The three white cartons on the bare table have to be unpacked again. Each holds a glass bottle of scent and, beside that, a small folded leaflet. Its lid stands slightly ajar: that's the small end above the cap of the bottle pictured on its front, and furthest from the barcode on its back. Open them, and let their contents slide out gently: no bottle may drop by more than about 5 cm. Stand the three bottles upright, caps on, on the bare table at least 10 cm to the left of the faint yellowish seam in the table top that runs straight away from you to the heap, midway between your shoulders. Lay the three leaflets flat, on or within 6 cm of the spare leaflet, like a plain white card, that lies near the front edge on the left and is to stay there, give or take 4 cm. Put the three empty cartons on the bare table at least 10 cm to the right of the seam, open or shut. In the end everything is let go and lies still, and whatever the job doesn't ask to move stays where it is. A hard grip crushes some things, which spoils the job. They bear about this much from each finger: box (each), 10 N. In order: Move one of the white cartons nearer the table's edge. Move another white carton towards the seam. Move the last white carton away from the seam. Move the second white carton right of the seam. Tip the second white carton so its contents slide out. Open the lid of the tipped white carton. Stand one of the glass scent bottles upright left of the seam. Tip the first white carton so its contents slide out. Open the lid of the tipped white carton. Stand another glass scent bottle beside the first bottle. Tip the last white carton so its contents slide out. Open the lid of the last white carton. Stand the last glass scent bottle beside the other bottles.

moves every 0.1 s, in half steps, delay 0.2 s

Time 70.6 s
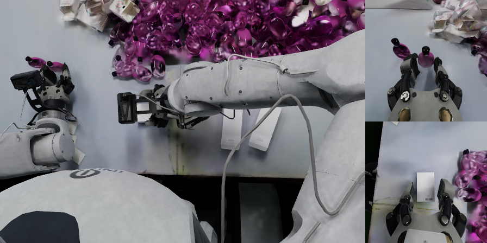C576 R432706284429570495493500600061e540613276 L366705320486528595599499515041e334621244

R501506498500500500494
R502500501500500500494
R500500500500500500494
R500500500500500500494
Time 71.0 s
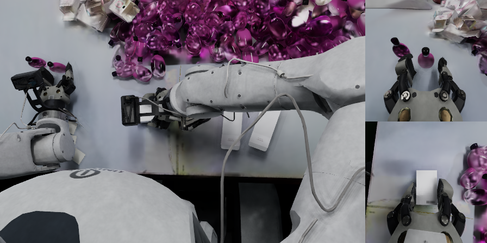C576 R432710283429570495493500600055e539616275 L365705320486528595599499515059e334621244

hold
hold
hold
R502500501500500500507 L503492478
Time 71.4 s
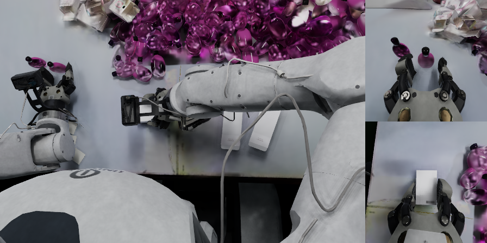C576 R432710283429570495493500600051e539616275 L365706320486528595599499515059e334621243

L508484454
L505470447490498493500
L500458451484496484500
R500488500 L501450464484494481500e459442461
R500476500 L505458469482494480500e466446461
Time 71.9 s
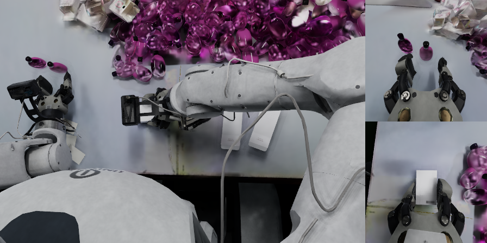C576 R432710283429570495493500600051e539616275 L366701311486533594599496516059e330617240

R497466500 L511466478481494475500
R496464502 L516478484478492472500
R496464502 L517482493478492472500
R497462500 L518484495479494471500
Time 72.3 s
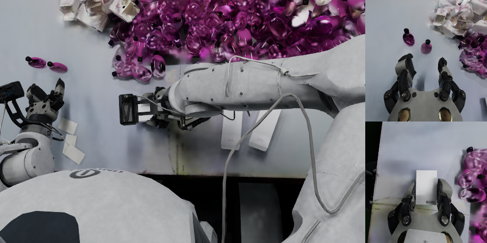C576 R433705283429571494492501600051e540614276 L367695304489549587596483522059e323606233

R496466499 L515484496478494472500
R494468501502500504500 L517484497478492472500
R493474500501502508500e515506489 L518482498480492473500
R491480499500502510500e515512489 L518484495480494473500
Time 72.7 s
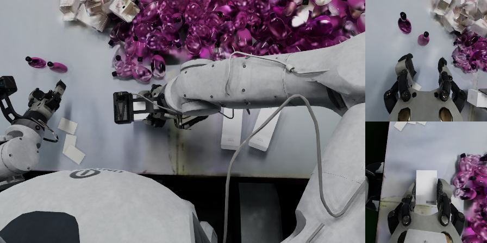C576 R432699283429571494493500600051e542611276 L371694301496564577591470530059e321598230

R489484495499502512500 L518484495478494472500
R486484495499500512500 L515484496478492472500
R486488495498500513500 L516484499481492472500
R485490497500502514500 L515484496480494473500
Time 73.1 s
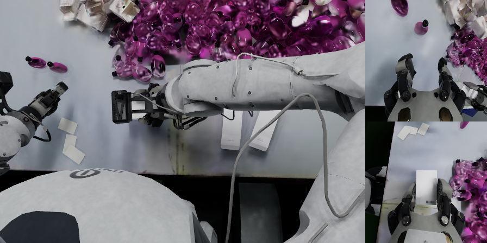C576 R430695283424565496494499600051e545612274 L375692298508578562580458543059e319591226

R490494498500502514500 L514486498480494473500
R488494496500502514500 L513486499480492473500
R487496498498502513500 L512486496478492475500
R485494497500502514500 L512486496480492473500
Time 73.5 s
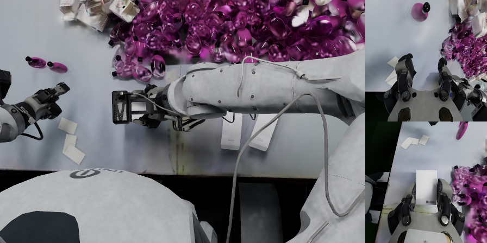C576 R428693283419558496494499600051e546614273 L379691295521584551569451553059e319588223

R485494497500502514500 L513488499480492473500
R485496497498502516500 L511488498478494475500
R487496498500502514500 L512488496477494474500
R486496495500502514500 L512490496477492474500
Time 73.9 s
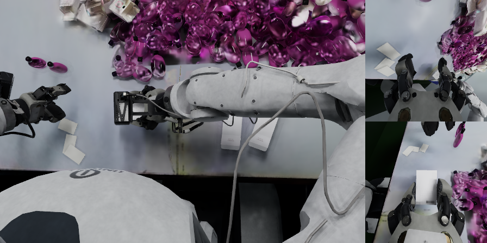C576 R425691282412548497496499600051e546617271 L383689292538586535554449567059e319586222

R483492496498502516500 L513490495477492474500
R485494497500502514500 L516490494478494472500
R483494496500500514500 L515490496478494472500
R483494496500500514500e495528487 L513490495477492474500
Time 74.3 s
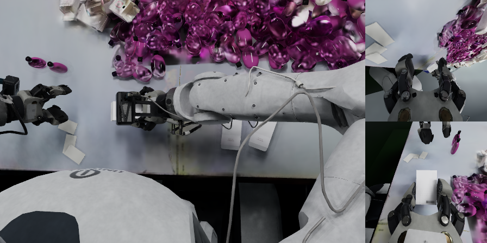C576 R423690282408539498498499600051e545621270 L386687289554582522540452578059e319587223

R485496497500502514500e496530485 L515492493477492474500
R485494497498504516500 L516492492477494474500
R485496497498502516500 L515494489477494474500
R483494496498500516500 L515494489475494473500
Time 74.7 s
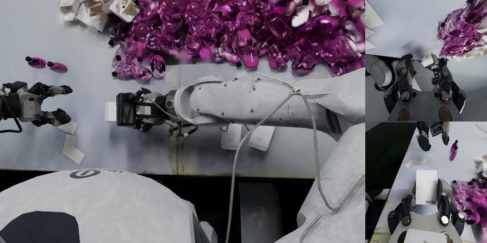C576 R420689281405530499498498600051e544625268 L390685288567573514528458587059e319588225

R486494495498502513500 L516496487475494473500
R485494494500502514500 L516496487475492473500
R483494496500502514500 L515496486474494474500
R485496497500502514500 L515496486474494474500
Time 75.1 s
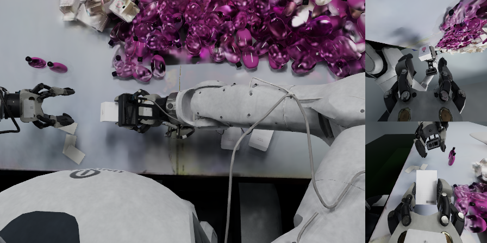C576 R417688281402518500500499600051e542629266 L394682285582557505515471595059e320592229

R485494497500502514500 L515494489477494474500e507532507
R488496496499500512500 L512498489481496479500e507530505
R490496498500500510500 L512498494484494484500
R493496500 L507498497491496491500
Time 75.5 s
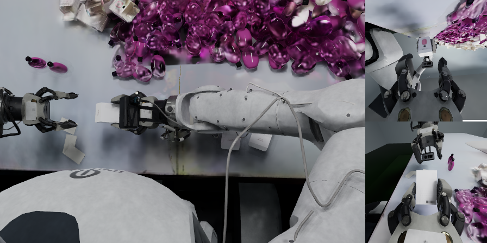C576 R415687280400508501501500600051e539633265 L397681282591542499507486599059e321597231

R492496497499500504500 L507496497492498490500
R491494499500502507500 L508494496489498485500
R490496498499502509500 L510496492484496484500
R491496496500500507500 L509498494486496488500
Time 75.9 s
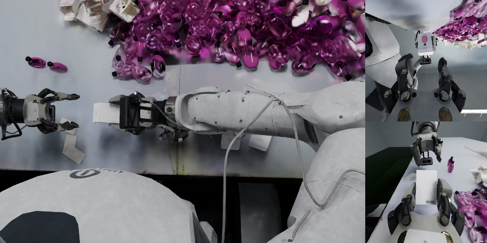C576 R414686280400504502502500600051e538635264 L399680281594533499503493600059e322600232

R494496498 L505500496493500493500
R497496498
R498498499
hold
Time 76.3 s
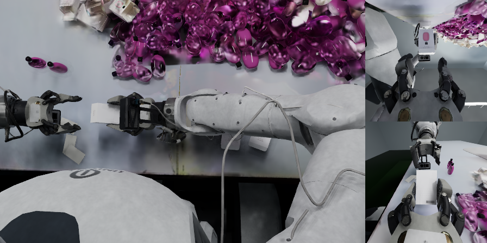C576 R413686280400501502502500600051e536636264 L400679280597526499502500600059e323603234

hold
R497496498
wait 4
L522508501498502499500
L544514499496504499500
L550512499
L543510498
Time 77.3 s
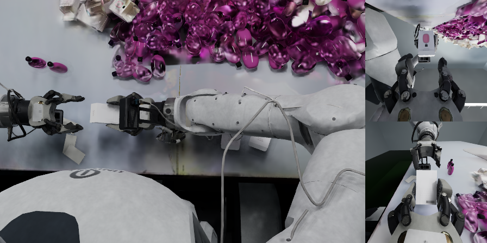C576 R412686280400500502502500600051e536636264 L401680281597526498502500600059e323604234

L524504500501500498495
L510500500501500498495
L500500500500498500494
L500500500500500500494
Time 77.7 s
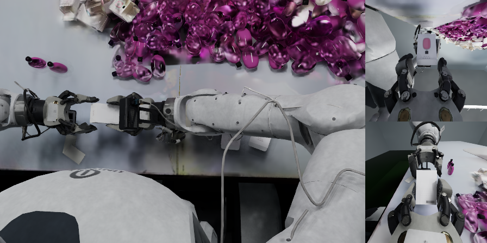C576 R412686280400500502502500600051e536636264 L409683280597525496504502600057e325607237

L499498502500500500494
L499500502502500501494
hold
hold
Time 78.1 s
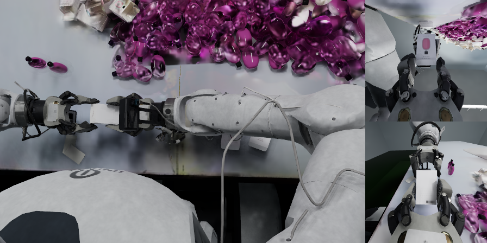C576 R412686280400500502502500600051e536636264 L409683280597525496504502600050e325607237

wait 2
R504496501499500487500 L499494502501500516500
R509490501500500473500 L499490502501500530500
R510482502500500468500 L499482502503500534500
R510486500500500466500 L500486500502502536500
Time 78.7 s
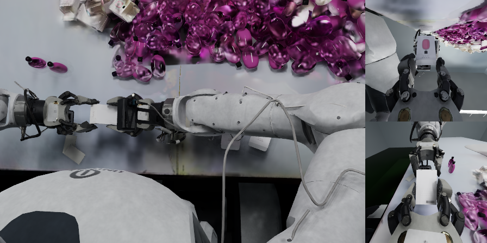C576 R412686280400505502502500600051e537635264 L409683280595531496504502600049e324605236

R508488499498498464500 L501488498501502537500
R509486501500498466500 L503488500502502538500
R506486502500498466500e507470515 L503486500503502537500
R504484501500498466500e500474514 L503486500503502537500
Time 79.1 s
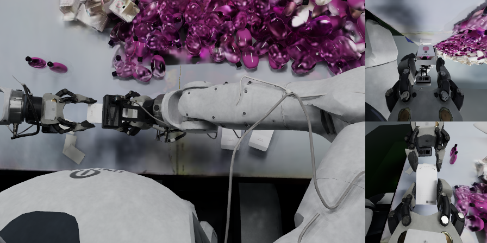C576 R414685280406533501502502600051e543625269 L408682280580559496503502600049e321596232

R504484501500498466500 L504486501503504537500
R503484502501498467500 L504486501503504537500
R503484502501498467500 L506486502503502537500
R503486502500498466500 L507488500503502537500
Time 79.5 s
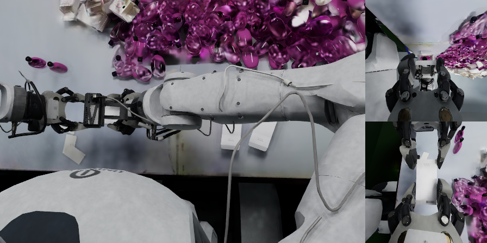C576 R416683279418557500501502600051e542619273 L407681280559580497503502600049e320594232

R503492502501500478500 L506492502502502521500
R503498502503500492500 L503496502501502506500
hold
hold
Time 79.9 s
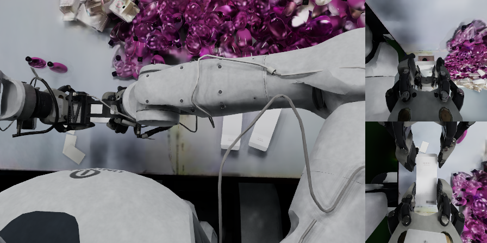C576 R417681280430571500502502600051e537613277 L406680281541591498503501600049e322595236

hold
hold
L501500498500500500519
L501500498500500500519
L501500498500500500513
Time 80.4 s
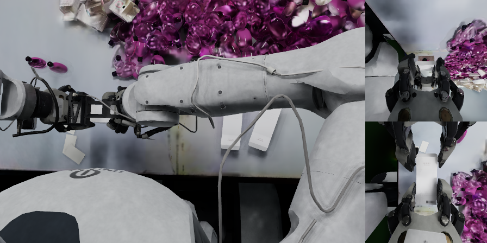C576 R417681280430571500502502600051e537613277 L406680281541591498503501600049e322595236

hold
hold
hold
hold
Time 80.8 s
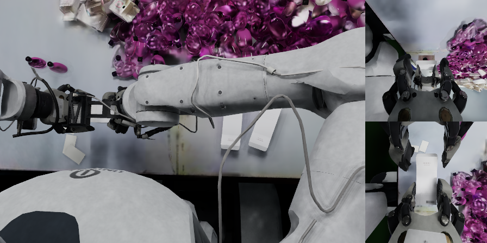C576 R417682280430572500502502600051e537613277 L407680280541591498503501600067e321594235

L471496496
L443490494
R486516485 L426496490499500504500
R471532472500498497500 L429502487
R464542460 L431512480501498506500
R465542463501498498500 L430520475501496508500
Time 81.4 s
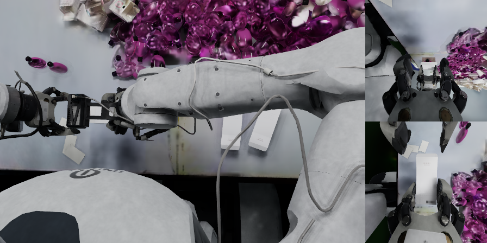C576 R415683278430572500501501600051e535615278 L397679278541591497504501600068e320589228

R466542461 L434522468500498507500
R464540460500498497500 L435522467498498506500
R466542461 L434522468498498506500
R465542463e462542485 L433524467500498507500
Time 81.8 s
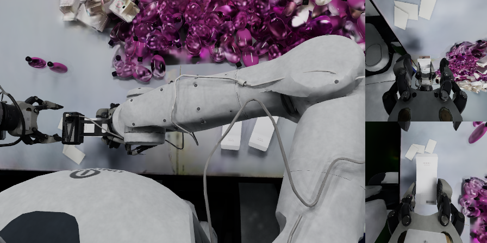C576 R408692271432573500500500600051e526620278 L383682274537593499503499600068e319584220

R467542467499500494500e457538484 L433522467499498509500
R468542473498500489500 L434522468499498509500
R468540487501498478500 L433522470500498507500
R472544495500500468500 L431522469498496506500
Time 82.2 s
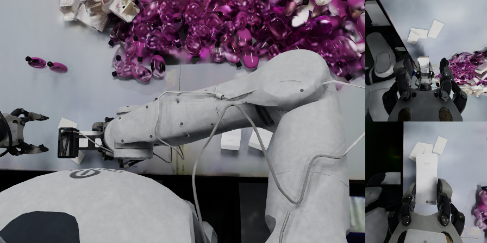C576 R401700264434576499499501600051e516626276 L370686268532595500503499600068e319579213

R476520500500500466500 L458514480e502478497
R483500500499500463500 L483506493e501484506
R482486505499500463500 L497500498
R482486505501500464500e418490481
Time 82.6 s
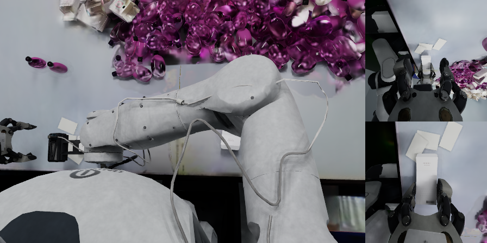C576 R398707262455589498499501600051e501626275 L361690264529596500502500600068e319575211

R488490504501502481500e455502483
R491496499
R512494501
R526486501
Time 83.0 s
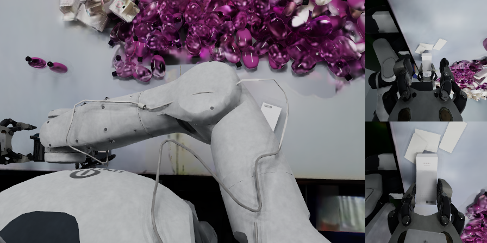C576 R395705263472596499499501600051e488624273 L361690264529596499502500600068e319574211

R532480500
R530478502
R529478501
R530478502e534504507
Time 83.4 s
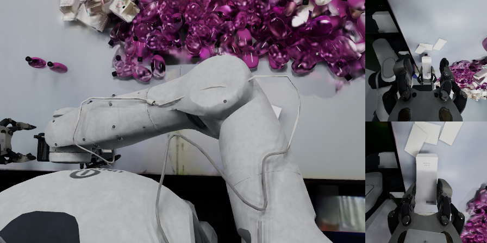C576 R399703263473596499500501600051e492623275 L360690264529596499502500600068e319574211

R530478499e534506504 L517506500
R528480498 L536510498
R543480501497488505500 L549512496
R559478507494476508500 L549514496
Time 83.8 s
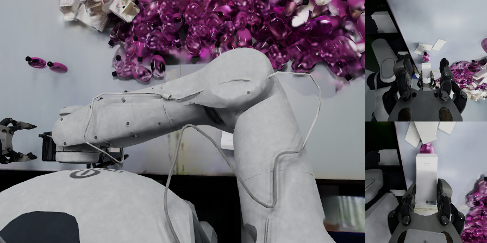C576 R406698263473596498500501600051e500622277 L362690264528596500501500600068e319575212

R539488510497486505500 L531508495
R533488509495488507500 L529506494
R535484503494482508500 L528510495
R542486510495486507500 L533510494
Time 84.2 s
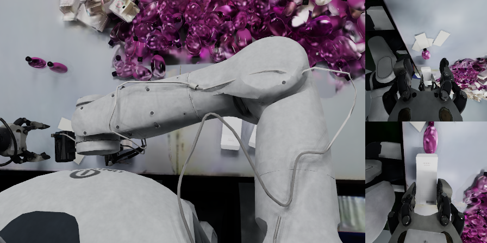C576 R415695263470595492487504599051e511620279 L369692264529596500501499600068e319578215

R523490506498492506500e534500497 L519506494
R518494505499494504500e528504495 L516504494
R517492500498492503500 L515506496
R519494501498494503500 L518506495
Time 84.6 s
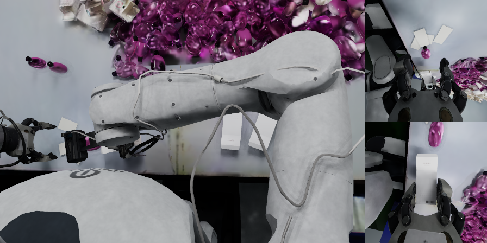C576 R421693264467593487477506597051e519618280 L373693264529596500501499600068e319580216

R515492503498494503500 L515504496
R512494504498494503500 L513504495
R509494504 L512504496
R510496502498496503500 L512504494
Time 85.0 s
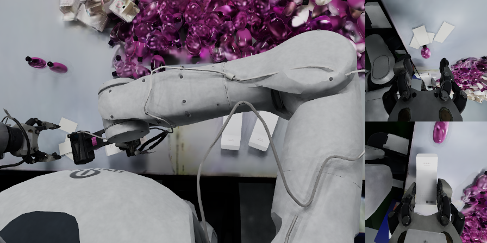C576 R425692264466593484472507596051e523618279 L375694264529596500501500600068e318582217

R512494501498494503500 L512502494
R510496502 L511502495
R503496502 L508502496
L505502496
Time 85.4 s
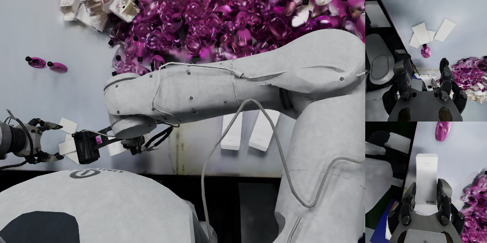C576 R427691264465592481468507595051e526617279 L377694264529596500501500600068e318582218

L502502497
L502502497
L503502495
hold
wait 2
